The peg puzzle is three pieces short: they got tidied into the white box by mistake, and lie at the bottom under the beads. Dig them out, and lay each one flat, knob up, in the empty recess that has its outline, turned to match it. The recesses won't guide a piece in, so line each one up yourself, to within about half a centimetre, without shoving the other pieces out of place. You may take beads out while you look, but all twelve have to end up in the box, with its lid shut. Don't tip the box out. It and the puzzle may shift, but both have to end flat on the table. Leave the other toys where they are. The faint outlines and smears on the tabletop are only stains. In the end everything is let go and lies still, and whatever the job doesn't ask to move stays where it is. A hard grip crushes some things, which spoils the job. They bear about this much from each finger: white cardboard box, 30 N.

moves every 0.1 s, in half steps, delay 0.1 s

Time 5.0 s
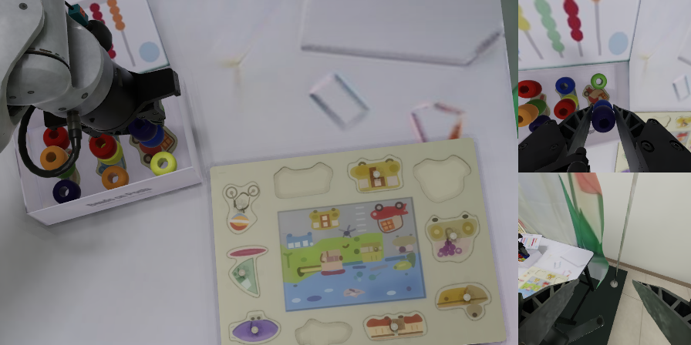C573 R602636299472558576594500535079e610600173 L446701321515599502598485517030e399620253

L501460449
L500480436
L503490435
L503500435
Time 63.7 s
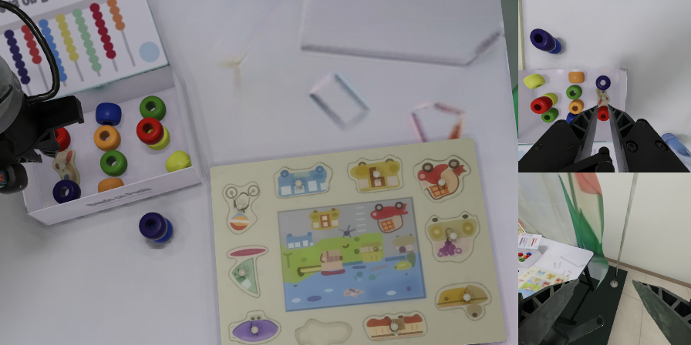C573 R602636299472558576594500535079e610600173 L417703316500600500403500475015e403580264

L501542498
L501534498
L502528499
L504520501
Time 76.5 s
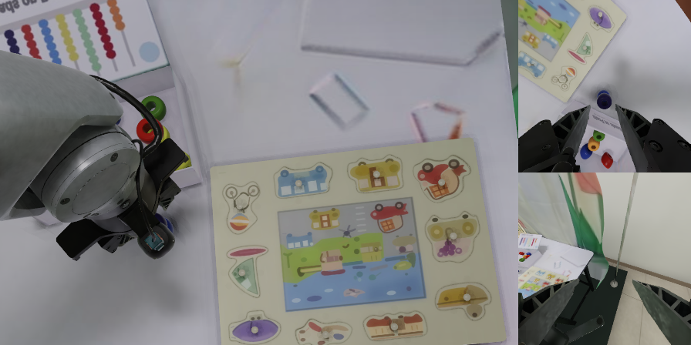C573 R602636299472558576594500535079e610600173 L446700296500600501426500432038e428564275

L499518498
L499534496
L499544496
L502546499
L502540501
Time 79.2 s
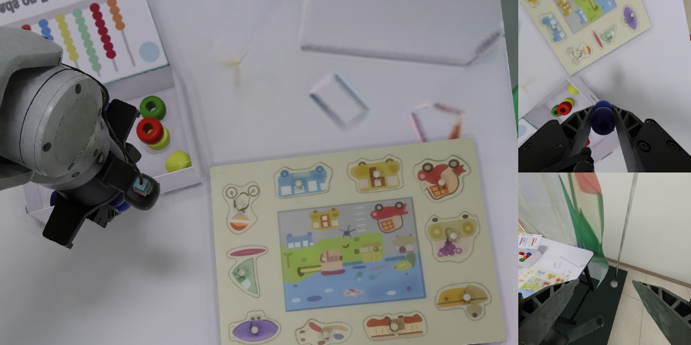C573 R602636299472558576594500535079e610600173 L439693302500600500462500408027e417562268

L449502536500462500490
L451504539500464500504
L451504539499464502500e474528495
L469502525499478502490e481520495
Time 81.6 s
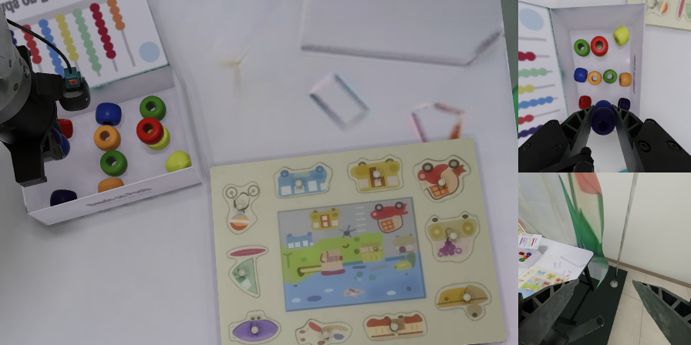C573 R602636299472558576594500535079e610600173 L420699317500600500520500402027e410575269

L500512500
L502524501500500500504
L502534501
L502540501500500500490
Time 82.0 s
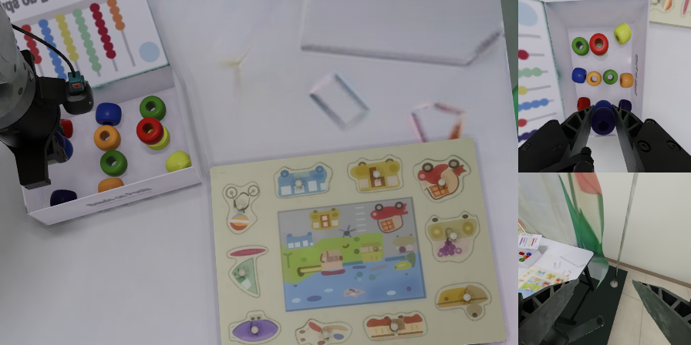C573 R602636299472558576594500535079e610600173 L420703317500600500520500402027e411578270

L500540500
L502536499498500499504
L502528501
L500522500500500500490
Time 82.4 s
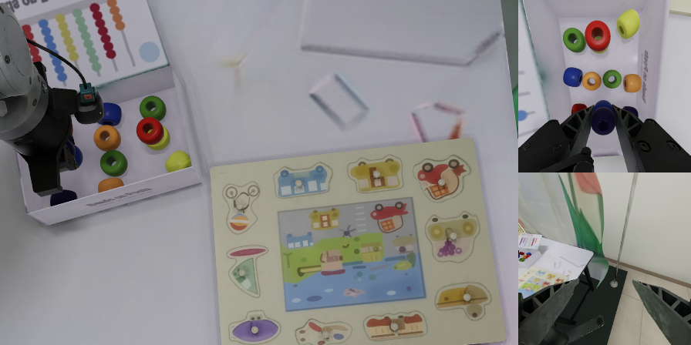C573 R602636299472558576594500535079e610600173 L420710317500600500521500402027e412582272

L499516502
L501510502500500500504
L501506502
L502504501502502501490e493508496
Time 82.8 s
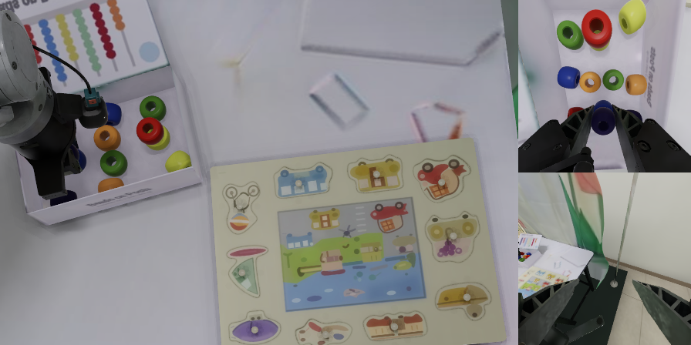C573 R602636299472558576594500535079e610600173 L420713317500600499521500402027e413585273

L502502501502502501514e493506496
L502502501501500498511
L500500500500500500506
hold
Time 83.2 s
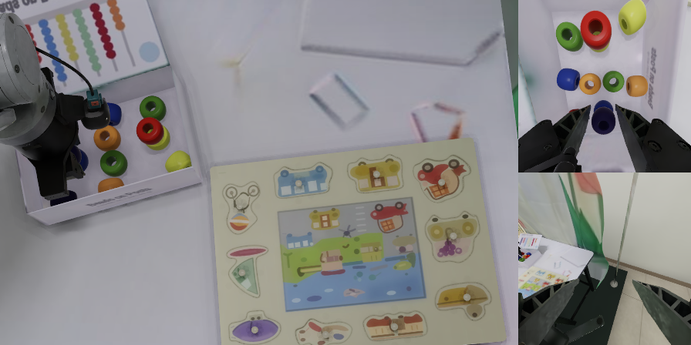C573 R602636299472558576594500535079e610600173 L421713317500600500520500402037e412585273

hold
hold
L499476502
L499452502
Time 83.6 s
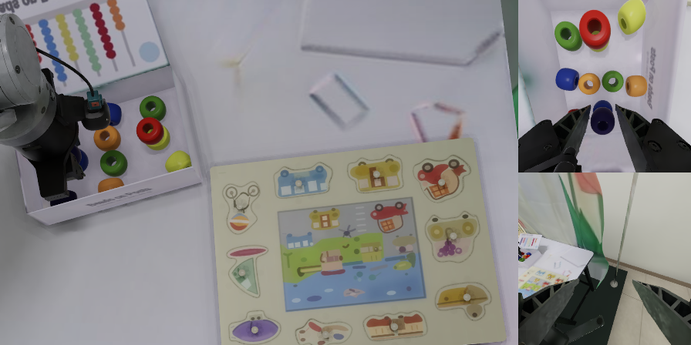C573 R602636299472558576594500535079e610600173 L421713317500600500520500402037e412584272

L499426504
L498410501
L500400525500496500514
L500400546500494500514e489462479
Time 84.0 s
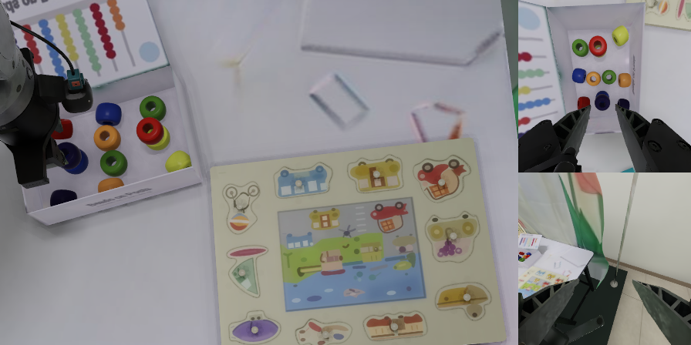C573 R602636299472558576594500535079e610600173 L421695317500600498521498402043e409575269

L499432566504498501518e502492499
L502464573505498497512
L500482570500498500506
L500490546
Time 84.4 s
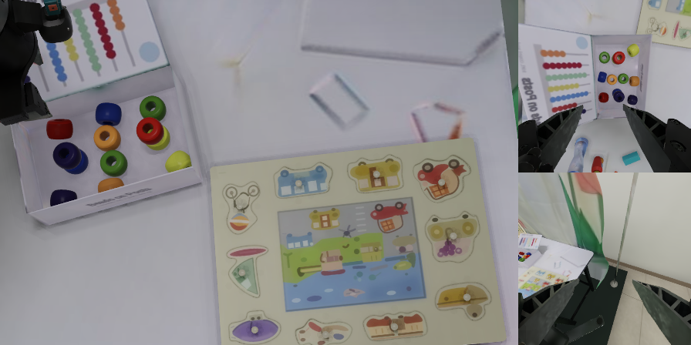C573 R602636299472558576594500535079e610600173 L420685331500600500524500403061e412574270

L502492546502500501510
L500492554500498500510
L501490558500498500505
L502494546
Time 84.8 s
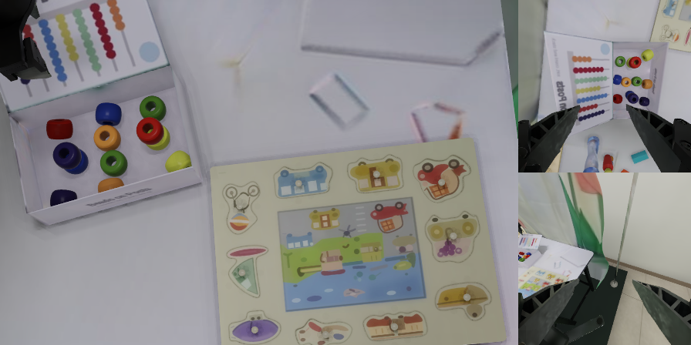C573 R602636299472558576594500535079e610600173 L420682340500600500525500403070e417577274

L501498527
L503500521500500500507
L504498524500500500507
L504498524
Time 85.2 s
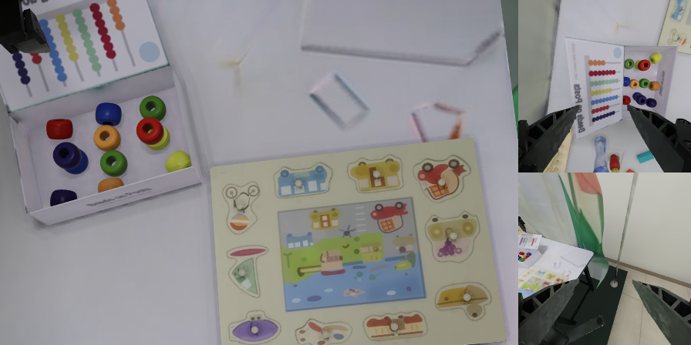C573 R602636299472558576594500535079e610600173 L420681346500600500525500403075e422582278

L504500518
L503500513
L503500511
L503500511
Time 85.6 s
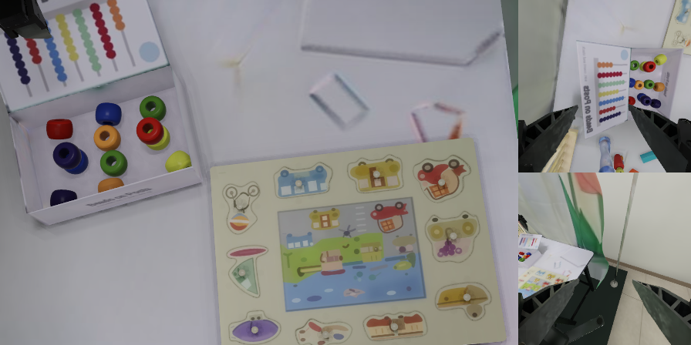C573 R602636299472558576594500535079e610600173 L420681350500600500525500403077e425585280

L503500511
L503500511
L504502509500498500500
L505502503
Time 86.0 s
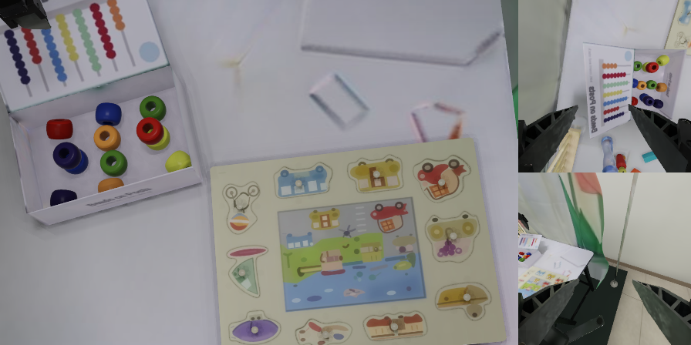C573 R602636299472558576594500535079e610600173 L420680352500600500525500403077e427587281

L504502499
hold
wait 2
L504526499
L504550499
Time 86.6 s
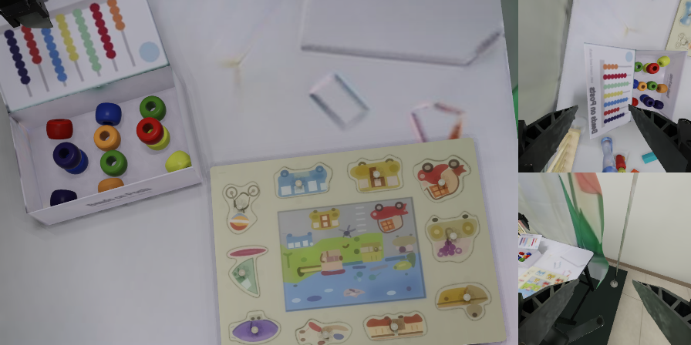C573 R602636299472558576594500535079e610600173 L420682353500600501526501403077e428590281

L502566494
L502566494
L503542490
L504520486
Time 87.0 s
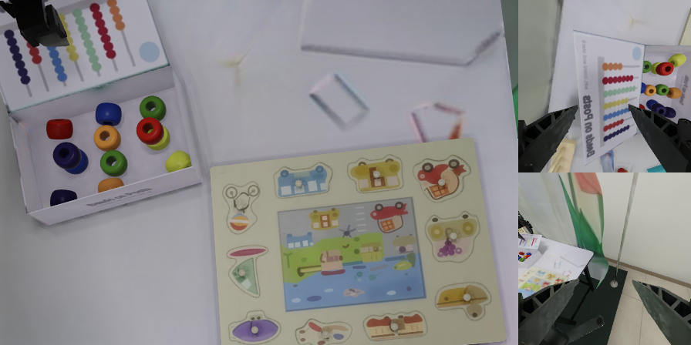C573 R602636299472558576594500535079e610600173 L421692352500600500526500403077e429596282

L502488484496500499500
L500468484492500498500
L501454482488500497500
L502450476486500498500
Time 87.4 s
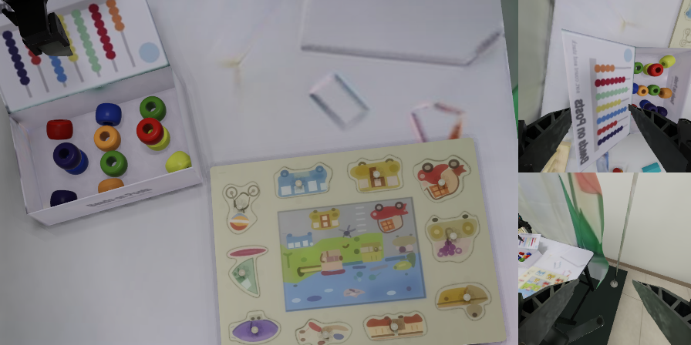C573 R602636299472558576594500535079e610600173 L422690348502600496526495403077e428593281

L503444472484500498483
L506442469485500496483
L507454456498500499476
L511466443508500502484
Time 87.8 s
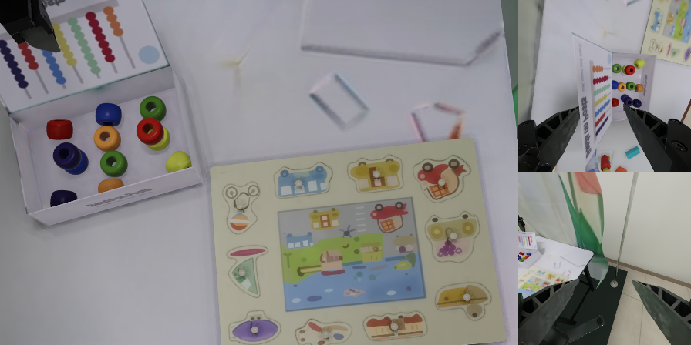C573 R602636299472558576594500535079e610600173 L424679341503599487526487404054e424584278

L512472445506502500492e432434451
L514490446520502503490e418450435
L520506441534500505490
L519502449518502503495
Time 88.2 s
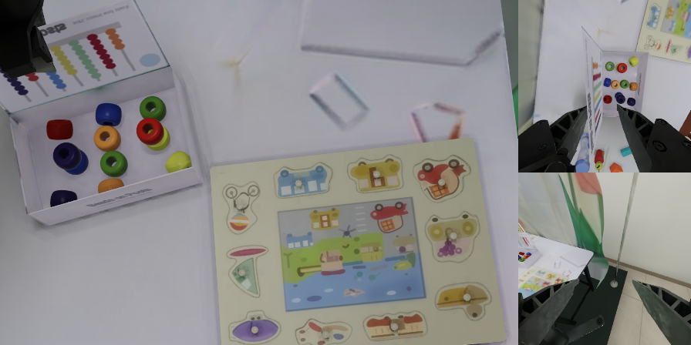C573 R602636299472558576594500535079e610600173 L425677332499600500526500403040e412572269

L517514453514502502500
L513528452521500506500
L516532438516500502500
L516536446516502502500e455530459
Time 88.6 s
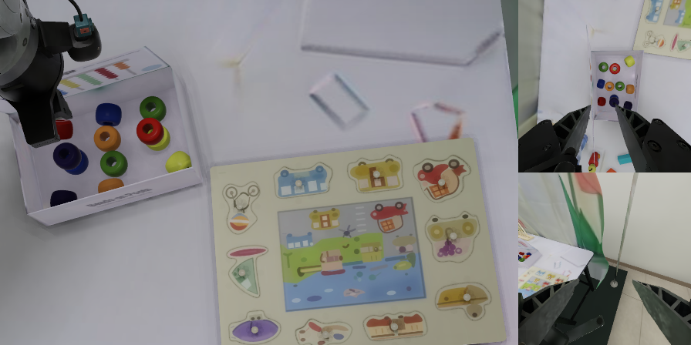C573 R602636299472558576594500535079e610600173 L429681321495599516525516405037e400571258

L514544448517502505500
L513536458510500501500
L511534468506500500500
L507538475510500503500
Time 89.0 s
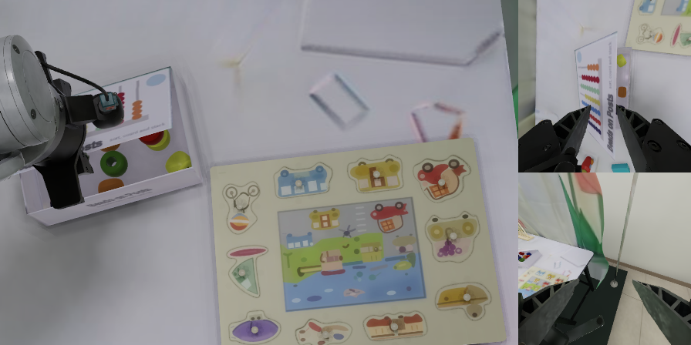C573 R602636299472558576594500535079e610600173 L431688314493596527524528407037e395577253

L506542469
L505536472502500501500
L505528481
L506528479
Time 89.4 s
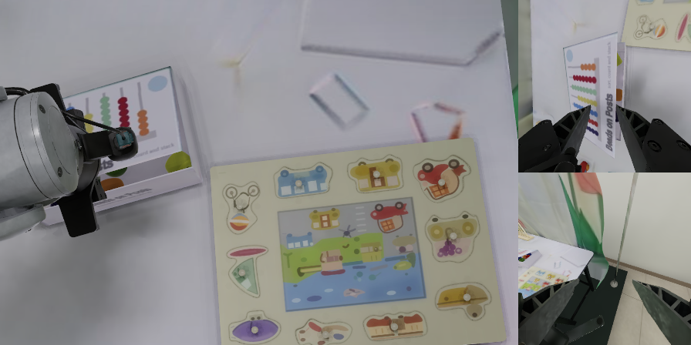C573 R602636299472558576594500535079e610600173 L432695310492595530524531408037e393580253

L507510475e501496498
L508492469e495486488
L506454477492500498521
L503426482483500494521
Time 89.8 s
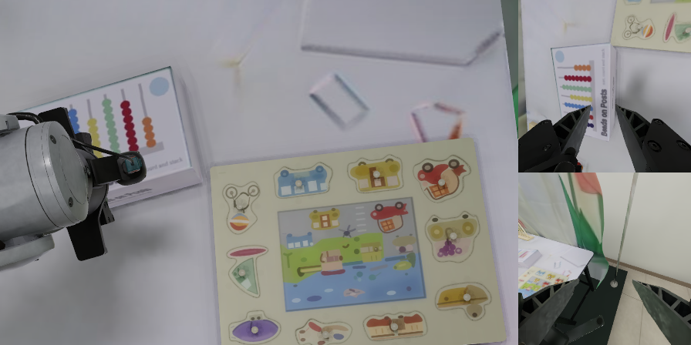C573 R602636299472558576594500535079e610600173 L433694304492596527524528407042e393579252

L502414501485500494531
L501418504485500496522
L498454508492500498511
L497484512
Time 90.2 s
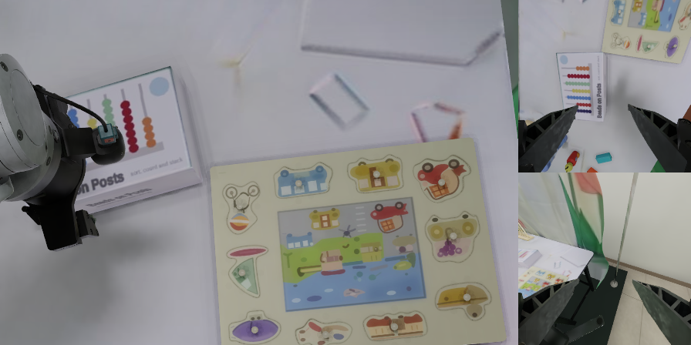C573 R602636299472558576594500535079e610600173 L434679303496599515525516404077e393571247

hold
hold
hold
hold
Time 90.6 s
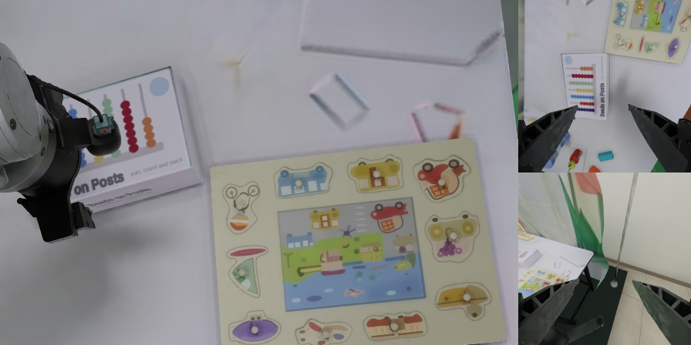C573 R602636299472558576594500535079e610600173 L434679303496599515525516404077e393570247

hold
hold
hold
hold
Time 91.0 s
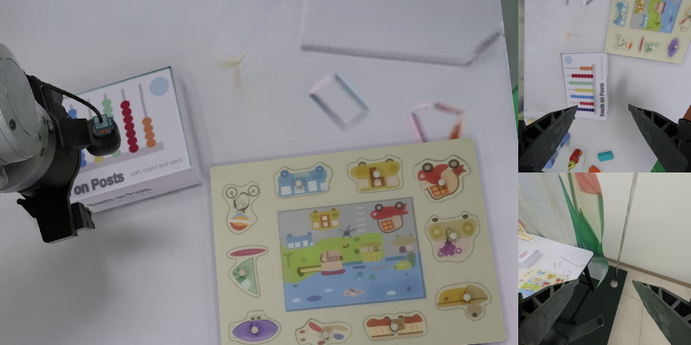C573 R602636299472558576594500535079e610600173 L434679303496599515525516404077e393570247

hold
hold
hold
hold
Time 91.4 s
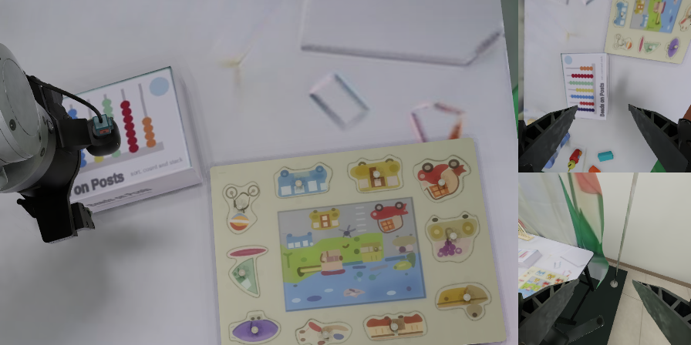C573 R602636299472558576594500535079e610600173 L434679303496599515525516404077e393570247

done
